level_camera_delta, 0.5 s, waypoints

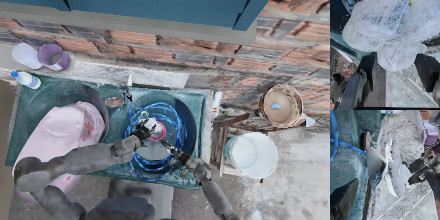R -19 1220 4, -77 9 63, -15 -99 -4, 88. L -70 1182 102, 39 77 50, -79 -1 62, 45. Camera 1349, 0 99 15, 100 0 0

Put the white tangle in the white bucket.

R500499502500500500501 L501501499499500500455
